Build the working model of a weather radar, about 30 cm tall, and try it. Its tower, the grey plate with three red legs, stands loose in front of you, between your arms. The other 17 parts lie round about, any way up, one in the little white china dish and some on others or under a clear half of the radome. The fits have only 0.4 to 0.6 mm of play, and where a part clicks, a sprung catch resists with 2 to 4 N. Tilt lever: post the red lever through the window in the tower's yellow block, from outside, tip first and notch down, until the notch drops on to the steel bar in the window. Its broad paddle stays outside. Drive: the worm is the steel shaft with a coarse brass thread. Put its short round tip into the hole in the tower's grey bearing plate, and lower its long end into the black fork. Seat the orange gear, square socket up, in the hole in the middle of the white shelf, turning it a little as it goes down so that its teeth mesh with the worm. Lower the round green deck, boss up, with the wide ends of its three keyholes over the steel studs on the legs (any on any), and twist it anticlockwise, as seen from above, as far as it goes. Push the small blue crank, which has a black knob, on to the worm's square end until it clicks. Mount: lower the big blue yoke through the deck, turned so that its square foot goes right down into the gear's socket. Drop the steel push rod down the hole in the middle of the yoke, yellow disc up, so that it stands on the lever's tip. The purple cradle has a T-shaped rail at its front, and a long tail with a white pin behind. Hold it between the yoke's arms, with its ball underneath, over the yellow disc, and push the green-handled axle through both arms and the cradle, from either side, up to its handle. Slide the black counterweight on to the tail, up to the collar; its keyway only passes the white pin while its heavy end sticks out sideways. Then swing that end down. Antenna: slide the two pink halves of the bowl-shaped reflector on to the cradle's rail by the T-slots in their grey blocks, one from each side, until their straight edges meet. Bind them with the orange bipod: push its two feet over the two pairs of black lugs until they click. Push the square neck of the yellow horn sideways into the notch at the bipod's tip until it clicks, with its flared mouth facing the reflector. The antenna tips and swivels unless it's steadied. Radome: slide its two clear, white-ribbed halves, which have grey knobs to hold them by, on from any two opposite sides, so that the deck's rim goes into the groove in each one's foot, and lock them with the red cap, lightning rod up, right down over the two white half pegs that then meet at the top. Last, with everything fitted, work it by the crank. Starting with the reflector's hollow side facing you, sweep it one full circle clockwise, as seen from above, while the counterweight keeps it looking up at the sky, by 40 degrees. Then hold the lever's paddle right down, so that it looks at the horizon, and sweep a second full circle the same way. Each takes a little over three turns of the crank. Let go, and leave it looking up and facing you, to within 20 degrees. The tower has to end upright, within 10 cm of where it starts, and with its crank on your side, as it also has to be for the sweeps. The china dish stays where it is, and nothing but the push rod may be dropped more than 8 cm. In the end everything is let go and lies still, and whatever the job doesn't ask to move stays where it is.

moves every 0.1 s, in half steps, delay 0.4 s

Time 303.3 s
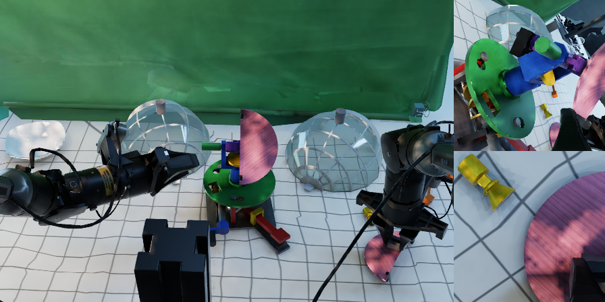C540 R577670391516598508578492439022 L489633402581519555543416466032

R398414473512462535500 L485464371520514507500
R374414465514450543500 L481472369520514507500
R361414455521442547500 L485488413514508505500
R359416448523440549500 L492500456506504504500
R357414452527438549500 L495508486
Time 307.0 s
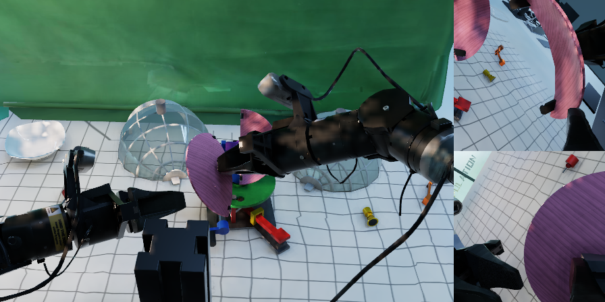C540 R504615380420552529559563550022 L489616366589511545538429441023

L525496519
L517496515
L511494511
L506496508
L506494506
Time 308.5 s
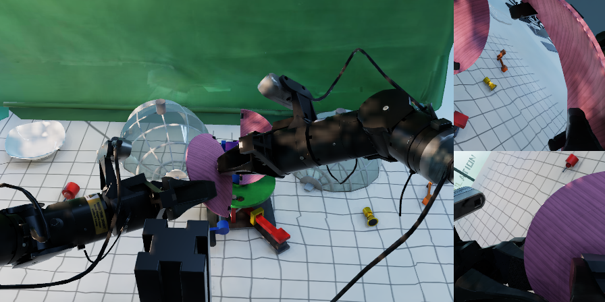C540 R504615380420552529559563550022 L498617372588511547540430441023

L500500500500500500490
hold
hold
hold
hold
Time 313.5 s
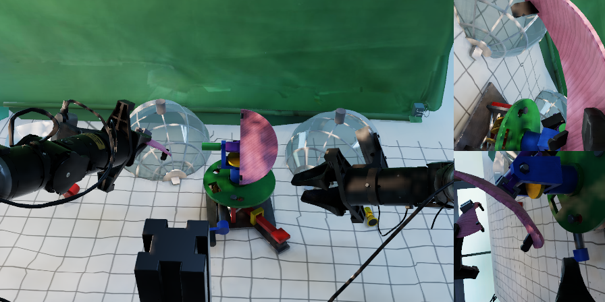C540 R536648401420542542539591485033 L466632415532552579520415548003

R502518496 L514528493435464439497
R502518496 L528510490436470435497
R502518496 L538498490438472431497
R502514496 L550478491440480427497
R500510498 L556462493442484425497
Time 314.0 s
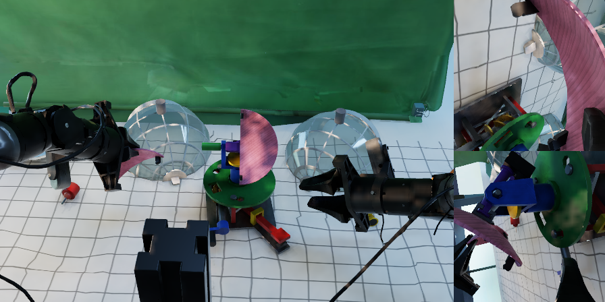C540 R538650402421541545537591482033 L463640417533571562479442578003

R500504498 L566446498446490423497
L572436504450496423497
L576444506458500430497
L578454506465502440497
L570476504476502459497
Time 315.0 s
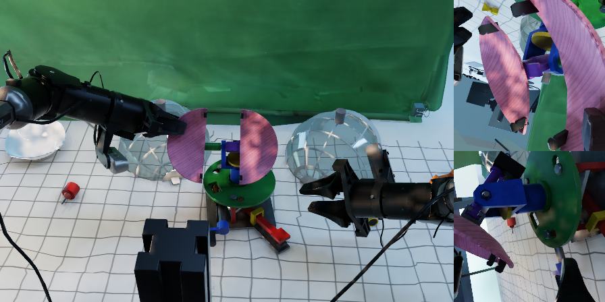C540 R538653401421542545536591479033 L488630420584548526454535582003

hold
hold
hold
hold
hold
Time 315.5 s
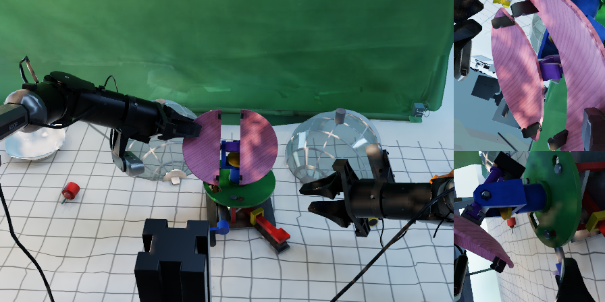C540 R538653401421542545536591479033 L492631420585546525456537582003

hold
hold
hold
hold
L508498496
L516496493500500496497
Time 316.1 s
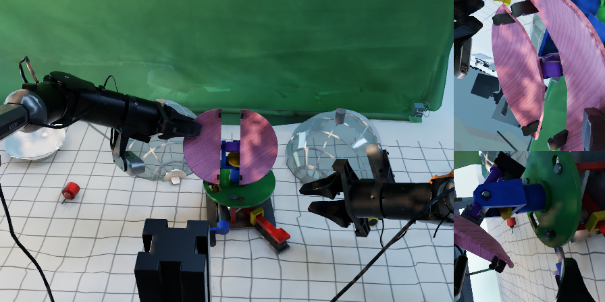C540 R538653401421542545536591479033 L492631420585546525456538581003

L514498493
L508498496
L508498498
L510498499
L512498499
L514498499
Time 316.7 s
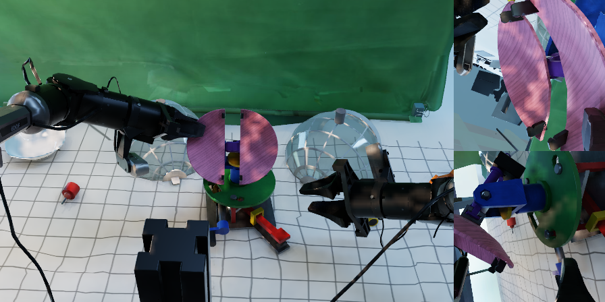C540 R538653401421542545536591479033 L493631419586544525456541580003

L512498499
L510498497
L508498498
L508498498
L508498498
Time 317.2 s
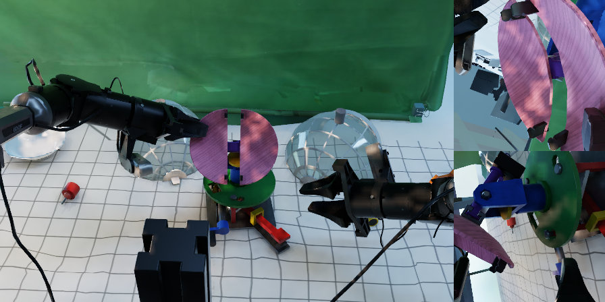C540 R538653401421542545536591479033 L495631419586544526455540580003

L508498498
L506498498
hold
hold
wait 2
L500502498
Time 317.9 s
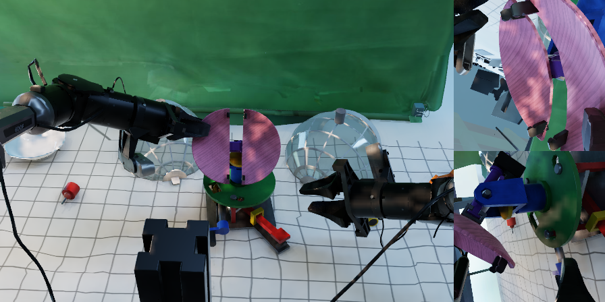C540 R538653401421542545536591479033 L495630419586544526456540580003

L500502496
L500502496
L500504496
L502504494
L502504494
L500504494
L500504494
L500506494
L500504496
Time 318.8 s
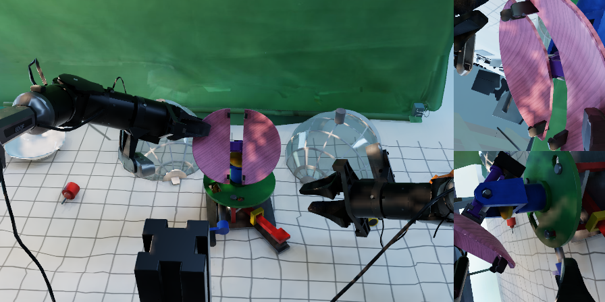C540 R538653401421542545536591479033 L496630419586544526456539581003

L500504496
L500504496
L500504496
hold
hold
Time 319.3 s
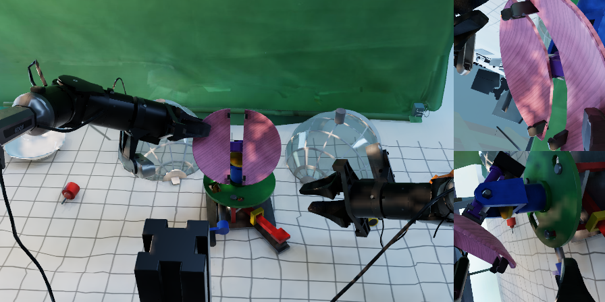C540 R538653401421542545536591479033 L496630419586544526456539581003

hold
L500500500
hold
L500500502
hold
L500498504
L500496504
L500496504
L500496506
L500494506
L500494508
L500494506
L500492506
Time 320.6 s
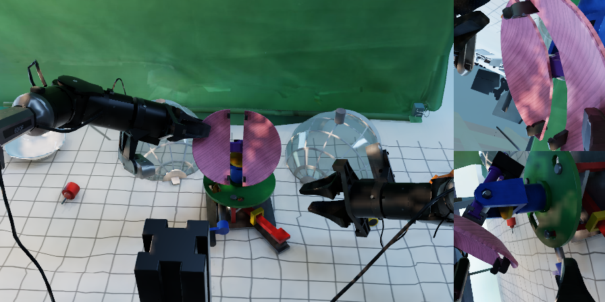C540 R538653401421542545536591479033 L496630419586544526456539581003

L500494506
L500494506
L500494506
L500494506
L500494504
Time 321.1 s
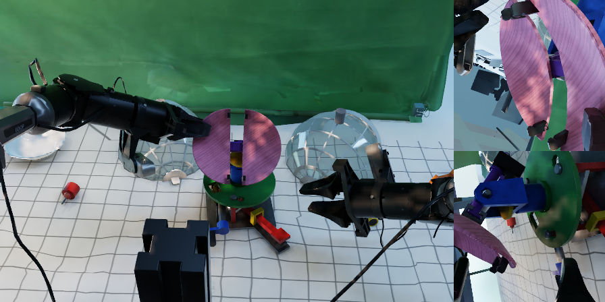C540 R538653401421542545536591479033 L496630419586544526456539581003

L496494504
L496494504
L496496504
L496496504
L496496504
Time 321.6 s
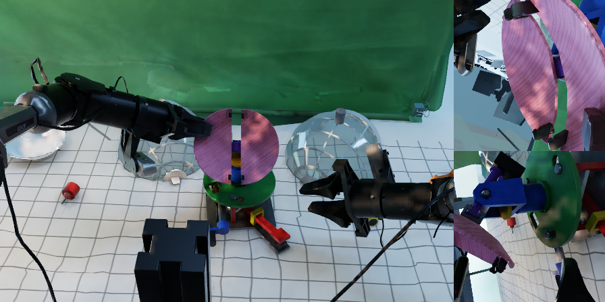C540 R538653401421542545536591479033 L496630419586545525456540581003

L498496502
L498496502
hold
L502498500500498502497
L506498500
L508498500
L508498500502498504497
L512498499
L512498499
L512498499502496504497
L512498499
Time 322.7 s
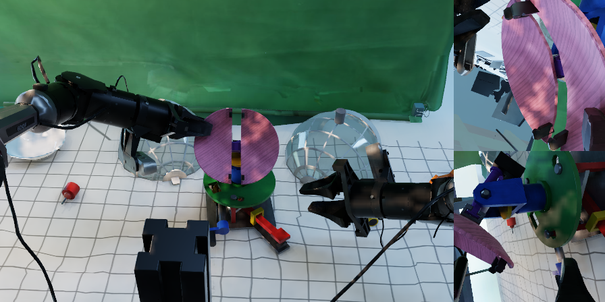C540 R538653401421542545536591479033 L497630419586545525456540580003

L512498499
L512498499
L512498499
L512498499
L512498499
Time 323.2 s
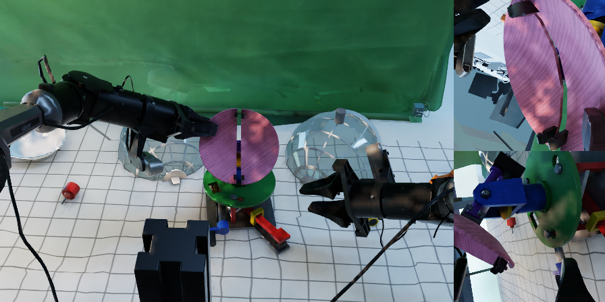C540 R538653401421542545536591479033 L499630419585546526454539580003

L512500499502498504497
L510500499
L508500500
L504500500
hold
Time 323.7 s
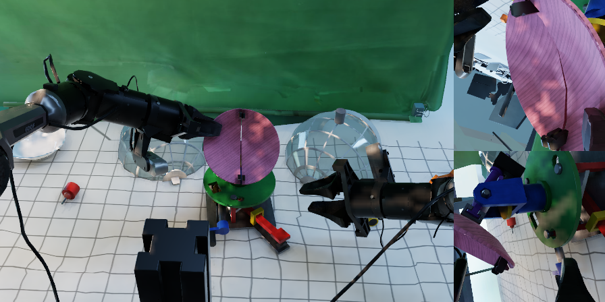C540 R538653401421542545536591479033 L501630419584547526454539580003

hold
hold
hold
hold
hold
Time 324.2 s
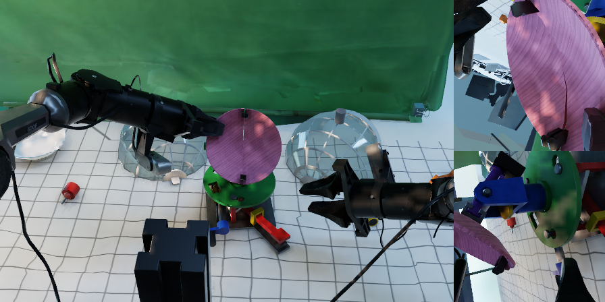C540 R538653401421542545536591479033 L501630419584548527453538580003

L500502500498500500514
L500502500498500500514
L500500500500500498510
hold
L496502502
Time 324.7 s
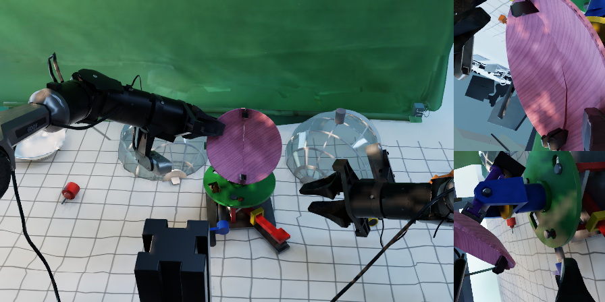C540 R538653401421542545536591479033 L502630419584548527453537580005

L496500502
hold
L492498500
L484496499
L470488494
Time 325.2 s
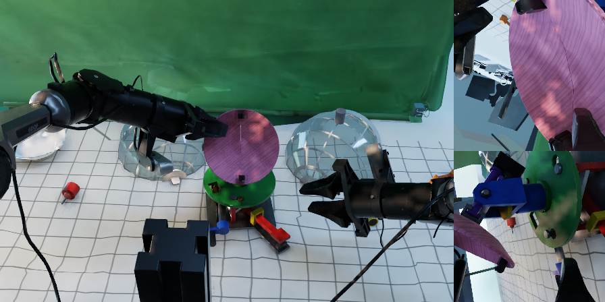C540 R538653401421542545536591479033 L502630419584548527453538580015

L457478486
L449470481
L445470477498502502500
L453478479
L463486480
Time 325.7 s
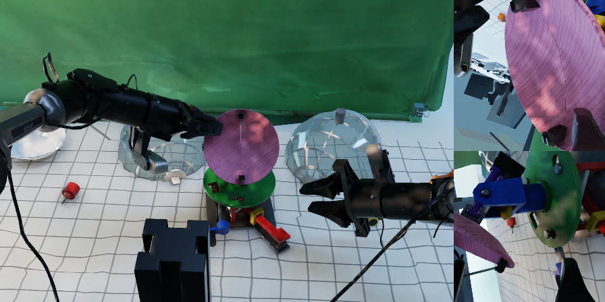C540 R538653401421542545536591479033 L498628418584547528452538579015

L479494485
L489500491
L494504492
L496504494
L496504494
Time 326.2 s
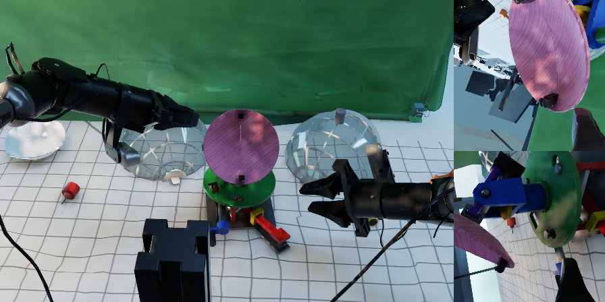C540 R538653401421542545536591479033 L490622416584547528453537580015

L496504494
L498504496
hold
hold
hold
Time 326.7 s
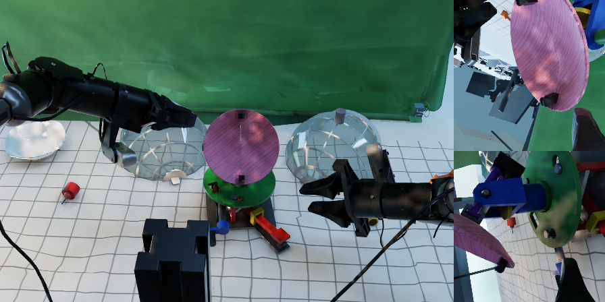C540 R538653401421542545536591479033 L489622415584547527453538580015

hold
R502498506500494496496
R507496512500490492500
R525498523497482482495
R542502532492476472500
R580512542486476457500
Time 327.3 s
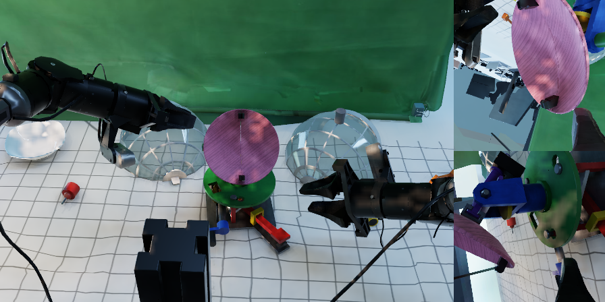C540 R538653401421543545537590479032 L489623415584548527453538580015

R609522544481480445500
R635530547479492437500
R651536546480502433500
R659538545482510435500
R663538547487514439500
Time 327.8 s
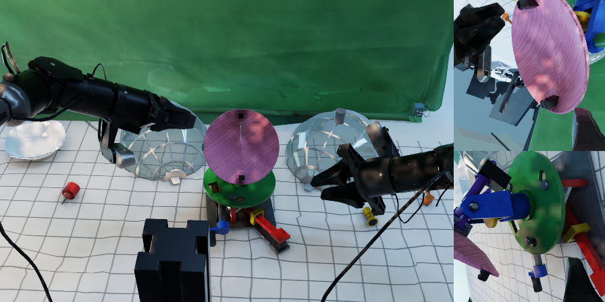C540 R548653409427561532559579484027 L489623415584548527453538580015

R665530545489520441500
R665522543493522442500
R650512538495522448500
R638504533498520454500
R605500522498518466500
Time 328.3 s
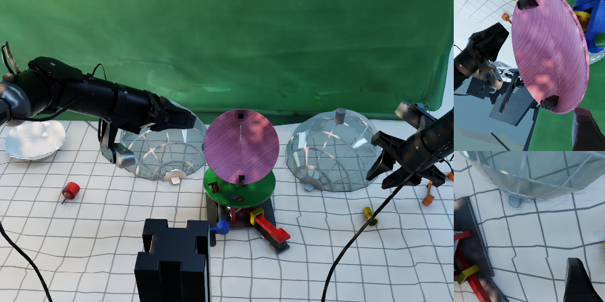C540 R579659420463589527586544475027 L489623415584548527453538580015

R579498516499514474500
R548500507499510486500
R528500504500506492500
R518500503
R514500503
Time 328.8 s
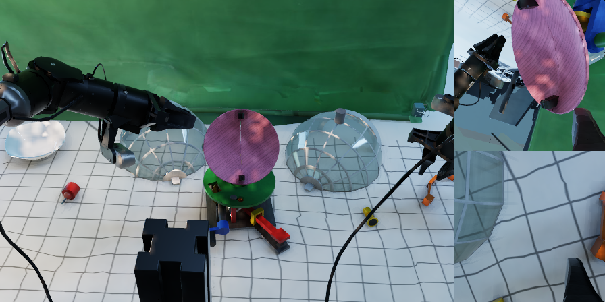C540 R602660426493596527592517464027 L489623415584548527453538580015

R512500503
R512498503
R512500501
R508500500
R504500500
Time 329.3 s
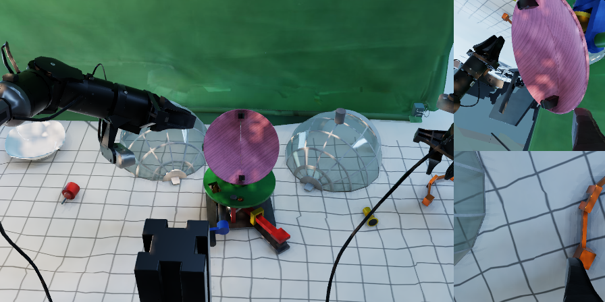C540 R604661426496596527592514464027 L489623415584548527453538580015

hold
hold
hold
hold
R498508502
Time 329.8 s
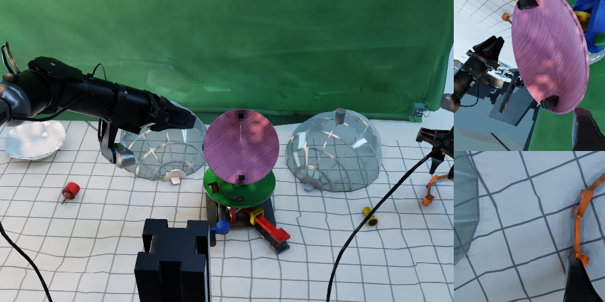C540 R606661426497596527592514462027 L489623415584548527453538580015

R498516502
R496530506
R495540512
R493554514502498500500
R491560517
R491558517
R491554517
R491544515
R489534513
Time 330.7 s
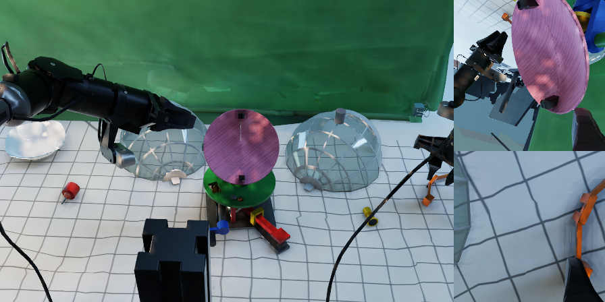C540 R606668427497596526591513462027 L489623415584548527453538580015

R489524511
R488518509
R490512507
R490508507
R488506505
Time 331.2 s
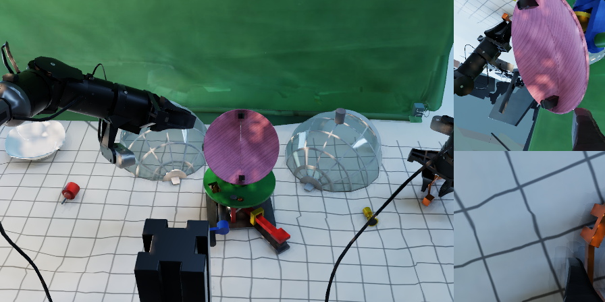C540 R606676429497597526591513462027 L489623415584548527453538580015

R488504505
R490504507
R490504505
R490504503
R494504502
hold
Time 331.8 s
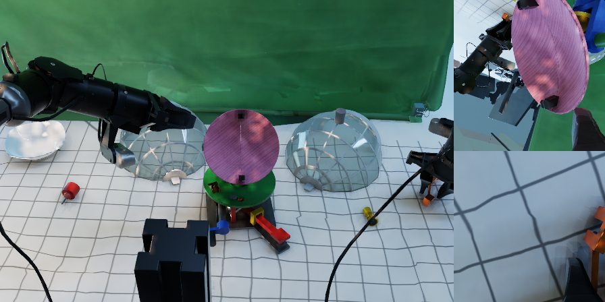C540 R606677430497596526592513462027 L489623415584548527453538580015

hold
hold
R500498500502500500473
R500498500502500500473
R500498500500500500488
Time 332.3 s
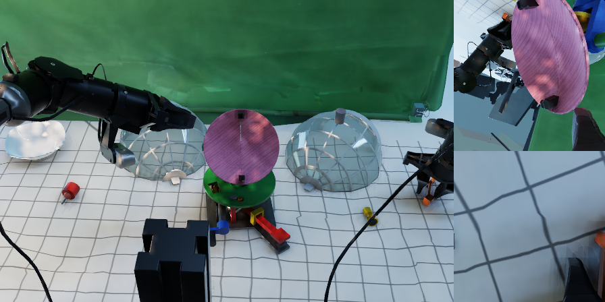C540 R605678430497596527592514463027 L489623415584548527453538580015

hold
hold
hold
hold
hold
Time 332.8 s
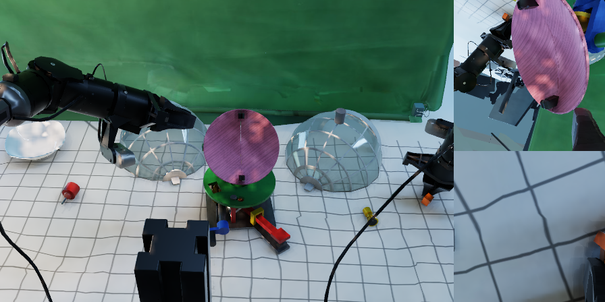C540 R605678430497596527592514463003 L489623415584548527453538580015

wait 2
R502490500 L504502492506504506500
R502482500 L507504484511506509500
R502464494 L510508469523514521508
R501450488 L516510457536520532508
R490430470504500500498 L515512447548528541508
R482420457504498500498 L513514441557534547505
R455424444504492502498 L507512444563538549506
R433432440506486504498 L503508446565540551500
R399438451510474505498 L499500452567540548506
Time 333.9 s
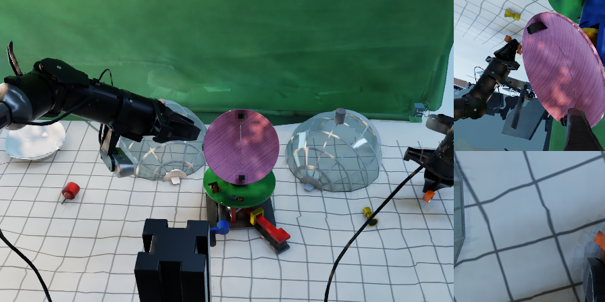C540 R604673429496596527592514464004 L491624409580555525457524587024

R376438469516466507498 L498494454569542546505
R363434481521462509498 L496488460571542544506
R361434482523462509498 L496484462570544542500
R362434475525460511498 L494478466570544540500
R364434467525460511498 L494474466572546538500
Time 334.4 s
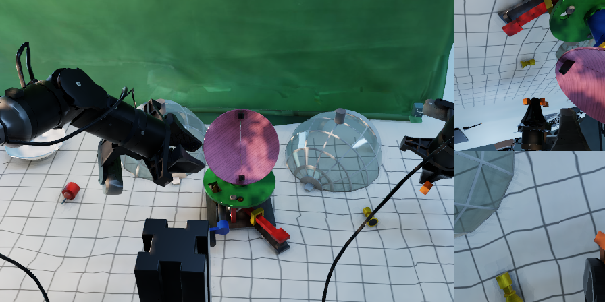C540 R590656418490595531595518475004 L492626394566569531487470595034

R366436459525460511498 L496468468572546536500
R367436451525460511498 L498462470574546536500
R373436441525460513498 L500458470576546534500
R376438435527460515498 L502454468576546532500
R382438424527462515498 L504450466576548530500
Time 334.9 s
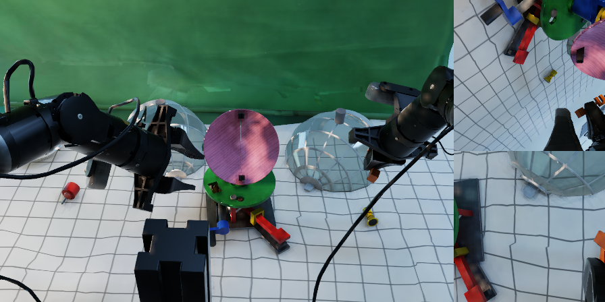C540 R560642411473588539596527507004 L491623385558569542528434569038

R385438418527462515498 L506446464576548530500
R393440410525462515498 L508448468571542524500
R399442403525460517498 L508452470565538520500
R408444395527460519498 L509462477549528515500
R414446391527462519498 L507468484539522510500
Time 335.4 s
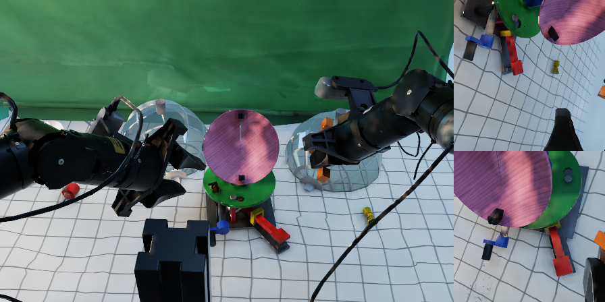C540 R534628396453578542587532539004 L491616377560559554560422518038

R419460410525466519498 L508476492524514505500
R422472432521470517498 L506482496516508501500
R430494470515480513498 L506486500510504499500
R438508497511488509498 L506486500508504498500
R451518519506496506498 L506486500506502498500
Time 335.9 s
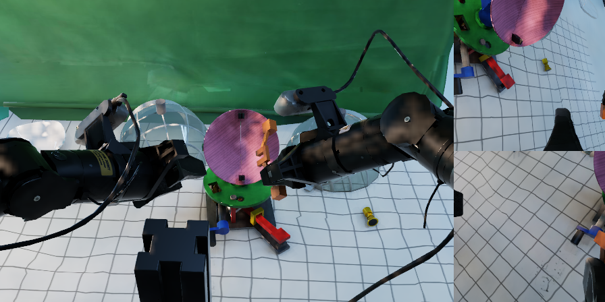C540 R514616374432564537567532567004 L492611372564549558569429484038

R462528530 L506486500506502496500
R479522523 L504490500
R489510517 L502492502
R495502510
R497500510
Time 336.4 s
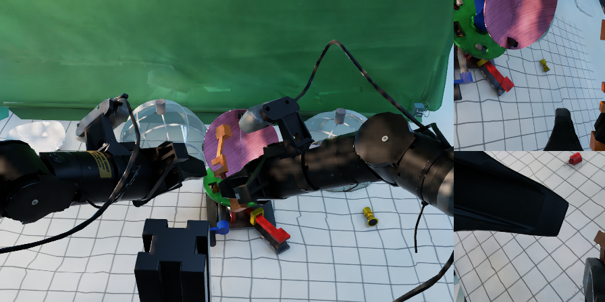C540 R502617370425557533557531576004 L492610371565548559569430481038

R497502510
R499502510
R498500508
R498498504
hold
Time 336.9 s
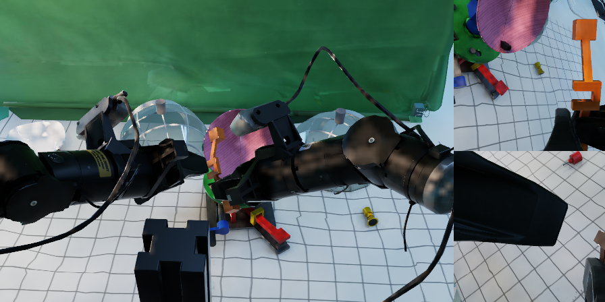C540 R501618372425557533557531576004 L493609372566546559568430480038

hold
hold
hold
hold
L504502504
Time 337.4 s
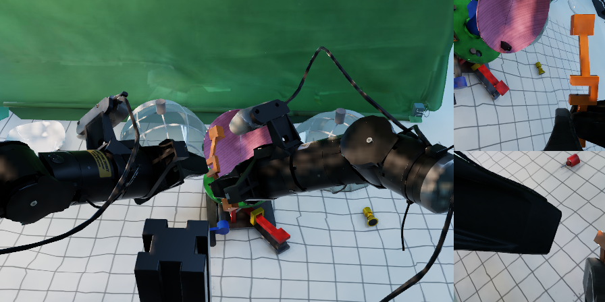C540 R500618373425556534557531576004 L493609372566546559568430479038

L509504510500500502500
L517508517
L523514525502500502500
L530514530
L534514534504500500500
L530512532
L526510529
L519504521
L513502515
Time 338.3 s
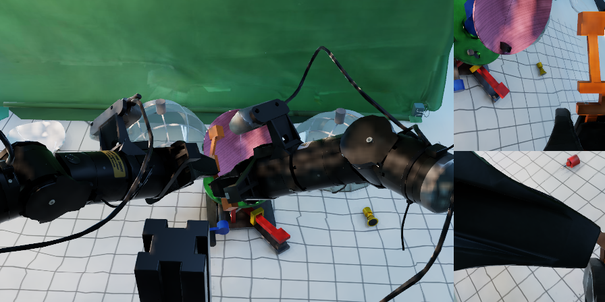C540 R500618373425556534557531576004 L497612375566547559569431478038

L509498512
L505498510
L504496508
L502496508
L502498506
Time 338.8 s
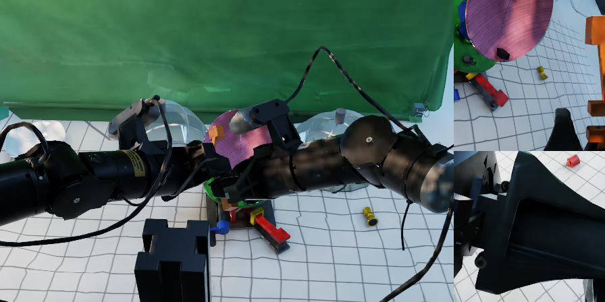C540 R500618373425556534558531576004 L500614378566547559569431477038

L502498506
L502498504
L502498504
hold
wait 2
L500500500500502500475
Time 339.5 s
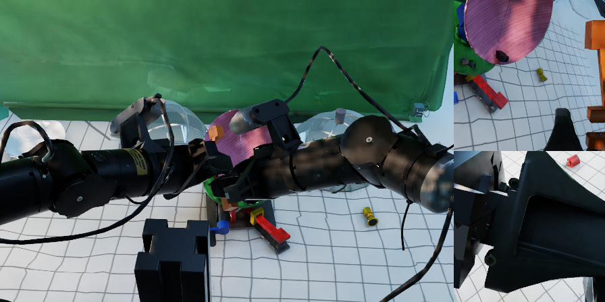C540 R500618373425556534558531576004 L501614379566546560569431478038

L500500500500502500475
L500500500500502502487
L500500498500500500492
L500500498500500500493
L500500498500500500493
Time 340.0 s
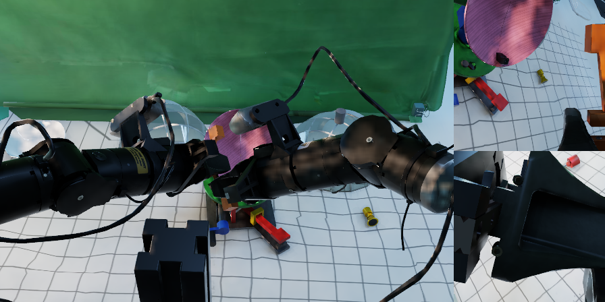C540 R500618373425556534558531576004 L501614379566546560569431477021

hold
hold
hold
hold
R500500500502500500514
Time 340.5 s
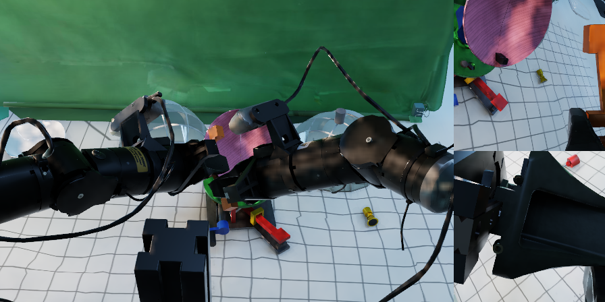C540 R500618373425556534558531575004 L501614379566546560569431477021

R500500500500500500512
R502500500500500500508
hold
hold
hold
R506496498
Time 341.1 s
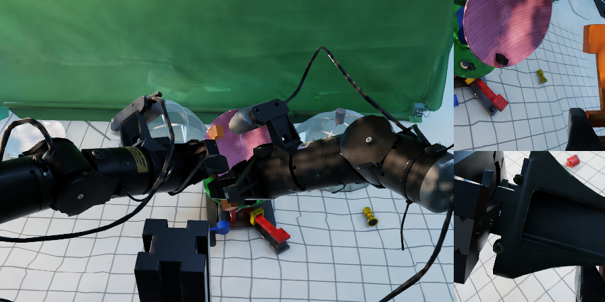C540 R500618373425556534558531576015 L501614380566546560569431477021

R512494495
R525482489
R537472482
R547468475
R551466471
R543472474
R535476478
R521486485
